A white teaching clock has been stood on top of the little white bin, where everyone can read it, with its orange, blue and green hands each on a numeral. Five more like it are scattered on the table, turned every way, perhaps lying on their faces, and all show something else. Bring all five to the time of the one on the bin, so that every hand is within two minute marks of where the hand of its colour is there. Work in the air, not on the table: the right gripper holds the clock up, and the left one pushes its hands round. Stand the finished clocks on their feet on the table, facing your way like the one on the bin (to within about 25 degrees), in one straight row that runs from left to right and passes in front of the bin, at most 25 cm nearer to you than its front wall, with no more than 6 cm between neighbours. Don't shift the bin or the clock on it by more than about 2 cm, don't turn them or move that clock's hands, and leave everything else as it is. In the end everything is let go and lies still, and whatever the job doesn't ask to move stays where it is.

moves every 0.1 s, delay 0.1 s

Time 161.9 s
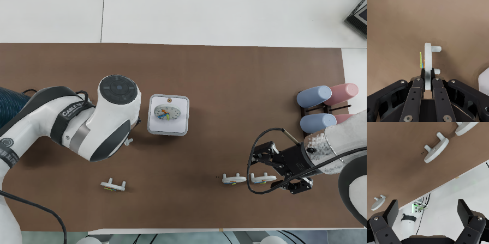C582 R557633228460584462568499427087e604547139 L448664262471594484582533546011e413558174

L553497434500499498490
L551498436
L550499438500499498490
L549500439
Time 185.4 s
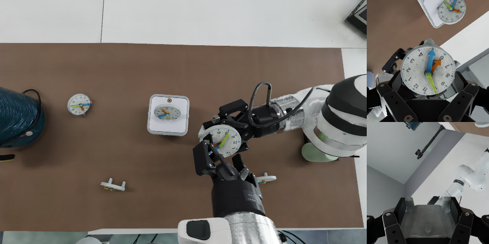C582 R514605255404498471521564426069e598555168 L524599252505574567423460549080e417550148

L498501497499471473476
L498500498498459462491
L497500498498454458500
L497500498498453456500
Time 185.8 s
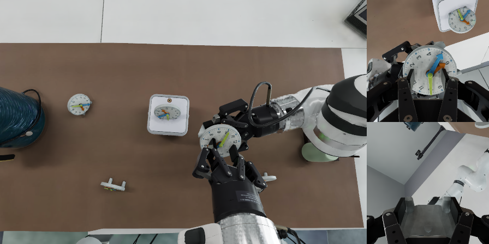C582 R514605255404499472521564426069e598555168 L524599252505574567404484524048e417550148

L497500498498452456500
L497500498498452455500
L497500498498452455500
L497500498497452455500
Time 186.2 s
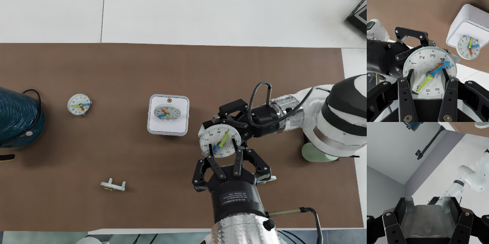C582 R514605255404499472521564426069e598555168 L524599252505574568408530474048e417550148

L497500498497452455500
L497500498497452455500
L497500498497452454500
L497500498497452454500
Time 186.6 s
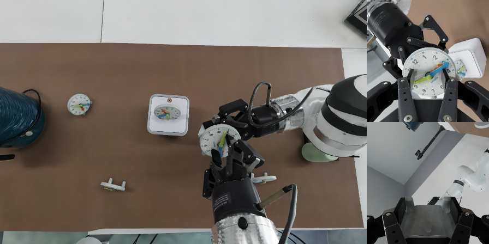C582 R514606255404499472521564426069e598555168 L524599252505573568447559440048e417550148

L497501498497452454500
L498501498497452454500
L498501498497452454500
L498501498497452454500
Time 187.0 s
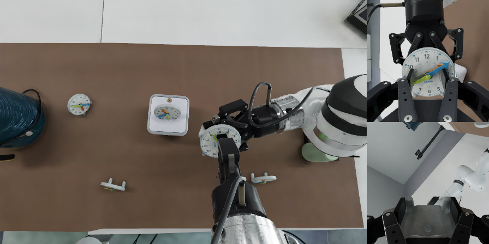C582 R514605255404499471521564426069e598555168 L524599252504573568513567427048e417550148

L498501498497452454500
L498501498498452454500
L498501498498452454500
L498501499498452455500
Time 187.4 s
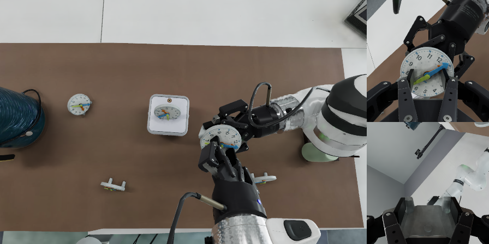C582 R514605255404498471521564426069e598555168 L523599252504574568574543449048e417550147

L497501499498452455500
L497500499498460462500
L497500500499467469500
L497500500499480480500
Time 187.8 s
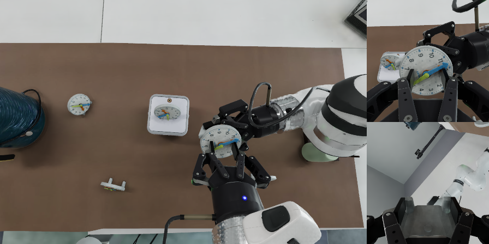C582 R514605255404498471521564426069e598555168 L524599251504574567600497497048e417550147

L497500500500489489500
L497500500500495495537
L497500500500498497538
L497500500501499498537
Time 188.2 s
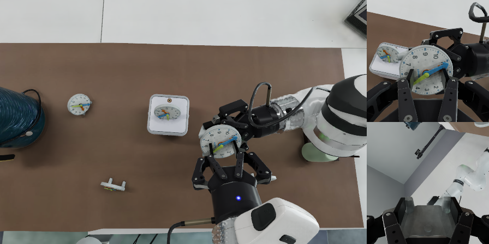C582 R514605255404498471521564426069e598555168 L524599251504574567598486510054e417550147

L497500500501499498525
L497500500501499498513
L496499500
L495498500
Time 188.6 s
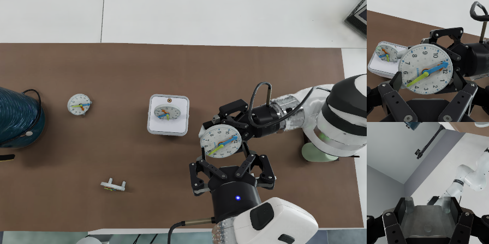C582 R514605255404498471521564426069e598555168 L524600251505574567598484511085e417550147

L496498500
L497498499
L499499499
hold
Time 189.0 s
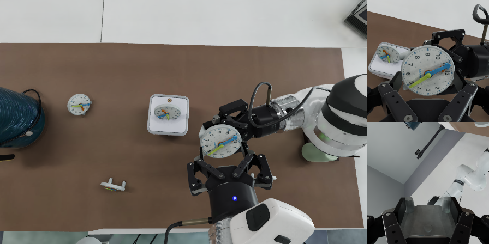C582 R514605255404498471521564426069e598555168 L523599252505573568598484511085e416549146

hold
L501501500500516514500
L501502501501531529500
L501501501502543540500
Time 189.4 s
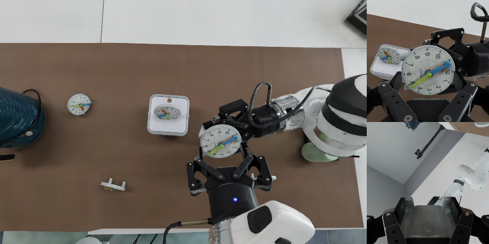C582 R514605255404498471521564426069e598555168 L523599251505573568599490504085e416549146

L501501500502549545500
L502501499502551547500
L502501499502551548500
L502501498502551548500
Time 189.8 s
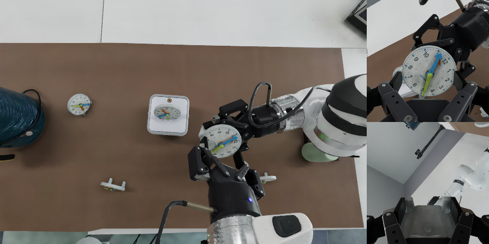C582 R514605255404498471521564426069e598555168 L522599252505573569584535458085e416549146

L502501498502552548500
L503501497501552548500
L503501497501552548500
L503501496501551548500
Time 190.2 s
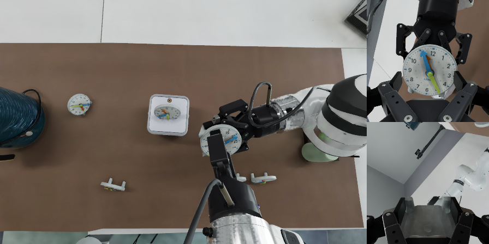C582 R514605255404498471521564426069e598555168 L522599253505572569525566429085e416549146

L504501496501551548500
L503501496501551548500
L503501496501551548500
L503501496501551548500
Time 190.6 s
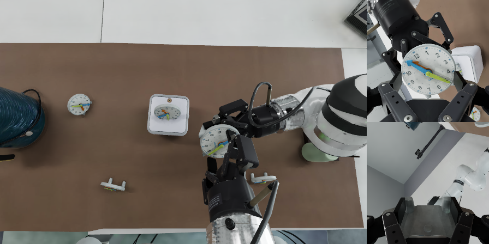C582 R514605255404498471521564426069e598555168 L522599253505572569454563438085e416549146

L503501496501551548500
L503501496501551548500
L503501496501551548500
L503501496501536534500
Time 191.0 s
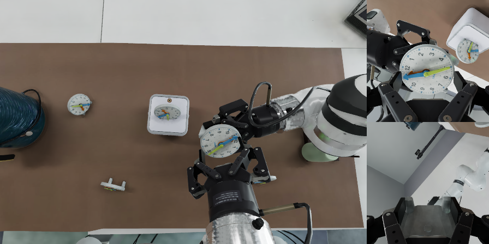C582 R514605255404498471521564426068e598555168 L523599253506572569406528478085e416549146

L503501496500520520500
L503501496499509509482
L502501496499505505482
L502501497499503504482
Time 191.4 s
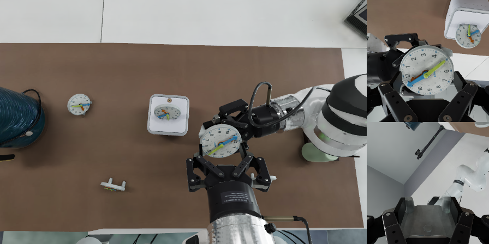C582 R514605255404498471521564426068e598555168 L523599252506573569400508501078e416549146

L501501497499502503500
L501501498
hold
hold
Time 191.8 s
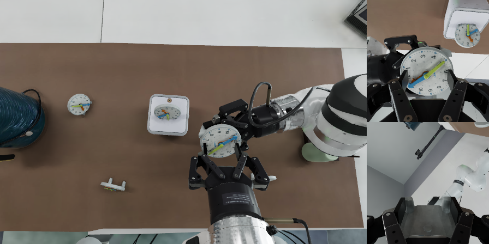C582 R514605255404498471521564426068e598555168 L523599252505573568400505503067e416549146

hold
L502499501
L502499501
L502499501
L503499501
L502499500
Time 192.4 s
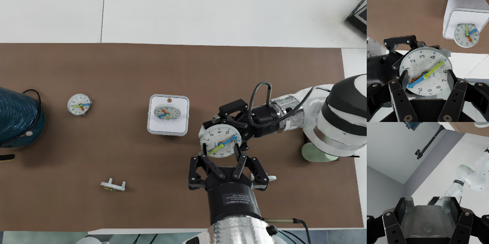C582 R514605255404498471521564426068e598555168 L523599252505573568400504503067e416549146

L502500500
L502501500
L502502500
L502502500
L502502500
L502502501
L502502501
L502502501
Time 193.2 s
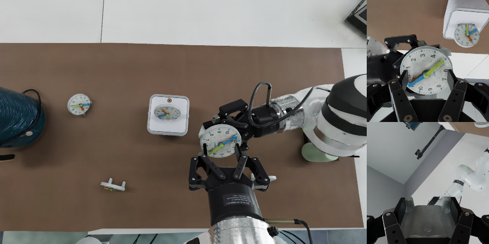C582 R514605255404498471521564426068e598555168 L523599251505573568400505502067e416549146

L502501501
hold
hold
hold
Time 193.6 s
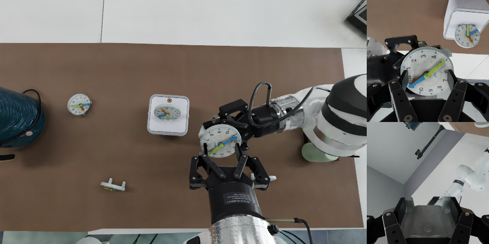C582 R514605255404498471521564426068e598555168 L523599252505573568400505502067e416549146

hold
L500500500499485486500
L500500500498471473500
L500501500498459462500
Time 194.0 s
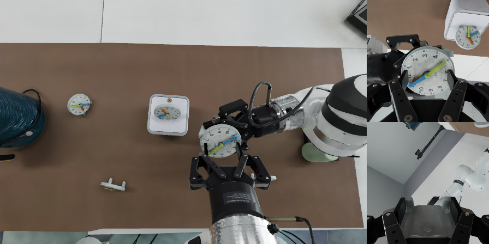C582 R514605255404498471521564426068e598555168 L524599252506573568401511496067e416549147

L499501500497454458500
L499501500497452456500
L499501500497451455500
L499501500497451455500
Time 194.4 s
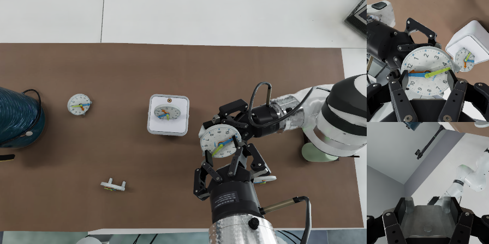C582 R514605255404498471521564426068e598555168 L523599252505573568426548453067e416549147

L500501500497451455500
L500500500497451455500
L500500500497451455500
L500500500498458461500
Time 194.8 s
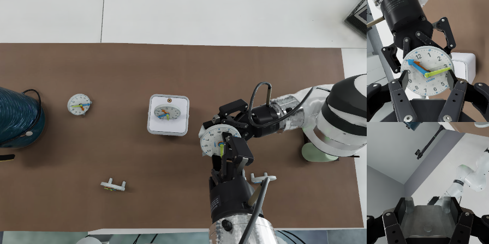C582 R514605255404498471521564426068e598555168 L523599252505573568486568428067e416549147

L500500499498466468500
L500500499499478480500
L500500499500488488500
L500500500500494494520
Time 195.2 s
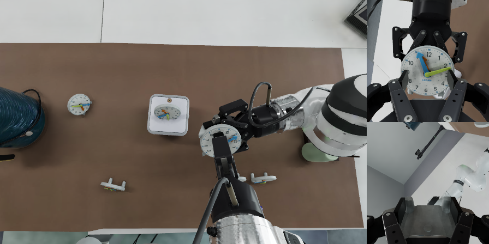C582 R514605255404498471521564426068e598555168 L523599252504574568529564429067e416549147

L500500500500497496520
L500500500500498497520
L500500500501498498508
hold
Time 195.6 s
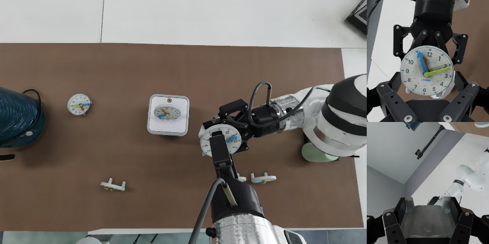C582 R514605255404498471521564426068e598555168 L523599252505574567533562429087e416549147

hold
hold
hold
hold
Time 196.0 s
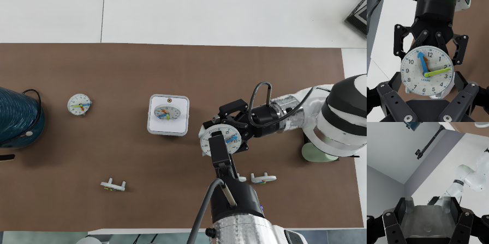C582 R514605255404498471521564426068e598555168 L523599252505574567535562430087e416549147

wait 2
L498498498500483484500
L498495496499466469500
L498496496498455459500
L497496496498464468500
L496496497498461466500
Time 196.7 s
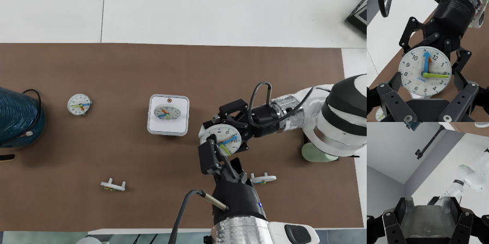C582 R514605255404498471521564426068e598555168 L524599251505574567571544446087e416549147

L495496499498456461489
L495496499498451456489
L495495499499462467489
L495495499500478481500
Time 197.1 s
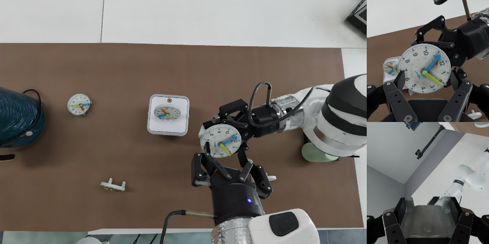C582 R514605255404498471521564426068e598555168 L524599251505574567598507484077e416549147

L494496500500490492500
L494496500501495497474
L494495500501498499474
L494496500501499500474
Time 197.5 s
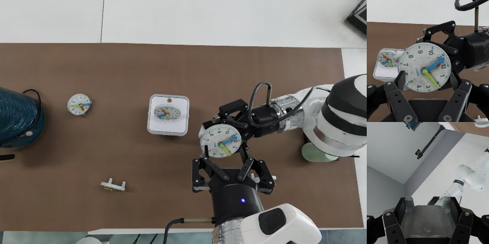C582 R514605255404498471521564426068e598555168 L524599250506574567600495497069e417549147

L494496500501499501489
L494496500
L494496500
L494496500
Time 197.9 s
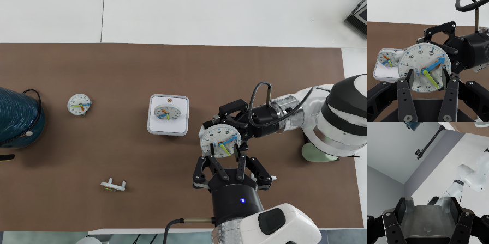C582 R514605255404498471521564426068e598555168 L524599251505574567600495497050e416549147

L495497499
L496499499
L498501498
L499502499
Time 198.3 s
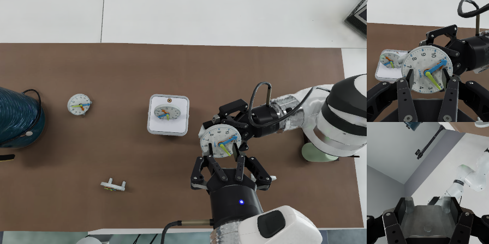C582 R514605255404498471521564426068e598555168 L523597251505573568600495498050e416549146

L500503499
L500502499
hold
hold
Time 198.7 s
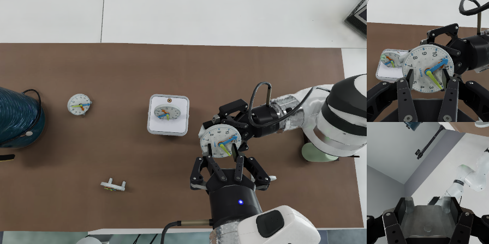C582 R514605255404498471521564426068e598555168 L523598250504574568600496498050e416549146

L500499500501515513500
L500499500502530527500
L500499500502541537500
L500499500502545541500
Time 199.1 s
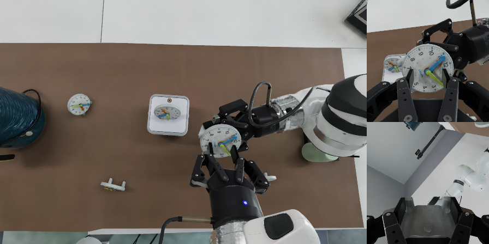C582 R514605255404498471521564426068e598555168 L523598250504573568597512481050e416549146

L500500500502547543500
L500500500502548543500
L500500500502548544500
L500500500502548544500
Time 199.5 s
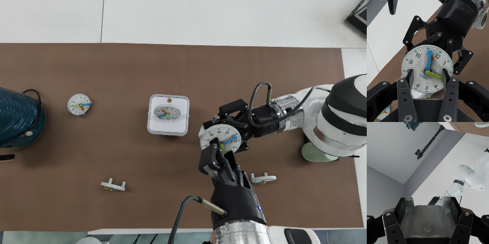C582 R514605255404498471521564426068e598555168 L523598251504573568562551441050e416549146

L500500500502548544500
L500500500502548544500
L500500500502548544500
L500500500502547544500
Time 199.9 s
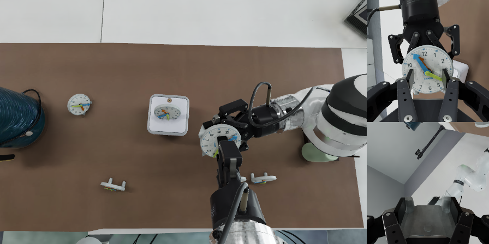C582 R514605255404498471521564426068e598555168 L523598251505573568497568427050e416549146

L500500499502547543500
L501500499502548543500
L501500499502541537500
L501500499501533530500
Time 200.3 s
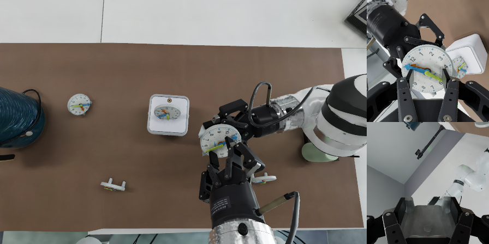C582 R514605255404498471521564426068e598555168 L523598251505573568435554446050e416549146

L501500498501521518500
L501500498500511510500
L501500498500505504500
L501500499500503502500
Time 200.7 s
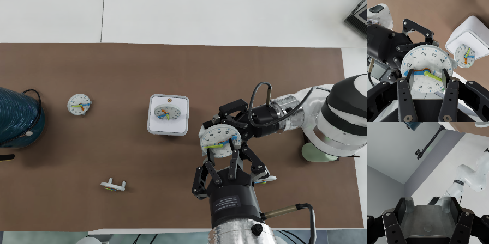C582 R514605255404498471521564426068e598555168 L523598251505573568416540463050e416549146

L501499499500502501515
L501499500500501501515
L501499500500501500515
hold
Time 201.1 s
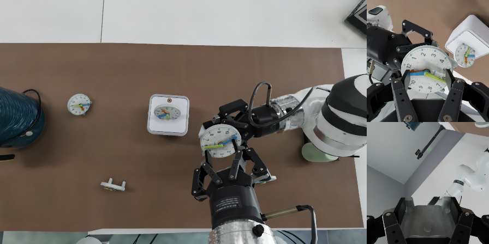C582 R514605255404498471521564426068e598555168 L523598251505573568415539465063e416549145

hold
hold
hold
hold
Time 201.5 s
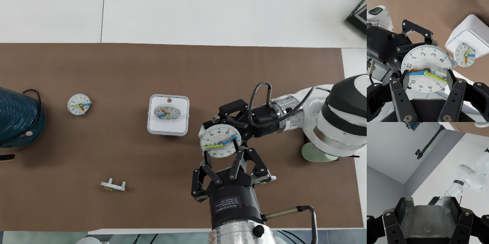C582 R514605255404498471521564426068e598555168 L523598251505573568415539465065e416549145

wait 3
L502491491499500500521
L502483482499500500521
L514477468499500500520
L524475456499499500508
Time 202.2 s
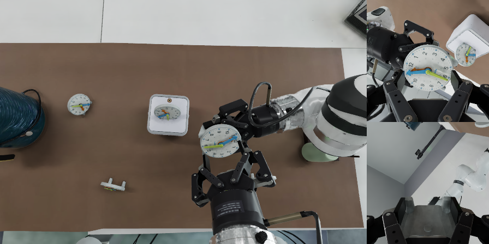C582 R514605255404498471521564426068e598555168 L524596249506572569414539466082e416549144

L532479454
L535484458497498499500
L525491476497498498500
L517497493497498498500
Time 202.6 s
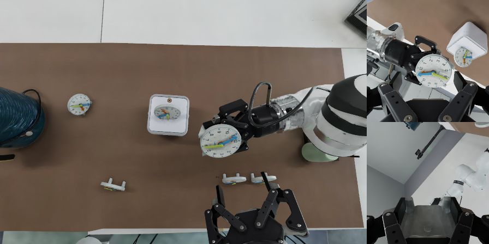C582 R514605255404498471521564426068e598555168 L530589234506572569414538467086e416549141

L512503505497498498500
L510505509497497499500
L510505508497497499500
L509503508498497499500
